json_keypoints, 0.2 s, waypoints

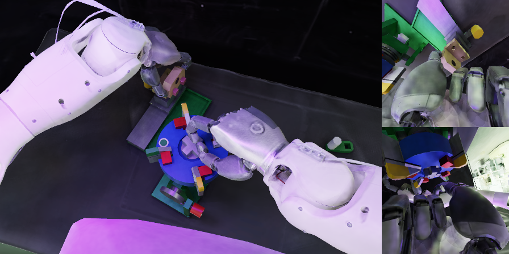R 383 46 251, -1 67 -74, -88 -35 -31, 0, tips -35 -93 188, -35 -95 192, -21 -75 99, -2 -79 92, 15 -87 82. L 574 151 133, -2 0 -100, 96 -28 -2, 70, tips -57 59 200, -57 143 201, -20 75 102, 0 77 96, 19 83 84. Camera 187 3 796, 38 9 -92, 24 -97 0
{"right": {"points": [384.1, -34.4, 340.3, 391.5, 49.6, 254.3, 373.8, 42.5, 248.2], "thumb": [-35.3, -93.0, 187.8], "index": [-35.5, -95.5, 191.8], "middle": [-21.0, -75.3, 98.9], "ring": [-2.2, -78.8, 92.5], "little": [14.8, -87.0, 81.6]}, "left": {"points": [575.9, 151.3, 252.7, 617.2, 139.0, 132.0, 530.5, 164.0, 133.5], "thumb": [-56.5, 58.8, 200.4], "index": [-57.2, 143.0, 200.6], "middle": [-19.7, 74.7, 102.0], "ring": [0.4, 76.5, 95.6], "little": [18.7, 83.1, 84.4]}}

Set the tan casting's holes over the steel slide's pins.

{"right": {"points": [384.4, -34.5, 340.5, 391.6, 49.4, 254.5, 373.9, 42.3, 248.4], "thumb": [-35.5, -92.6, 188.1], "index": [-35.4, -95.1, 191.5], "little": [14.7, -87.1, 81.6]}, "left": {"points": [576.0, 151.2, 249.7, 616.8, 139.2, 128.9, 531.0, 163.8, 130.5], "thumb": [-56.6, 58.7, 200.4], "index": [-57.2, 143.2, 200.6], "middle": [-19.8, 74.8, 101.9], "ring": [0.3, 76.7, 95.5]}}
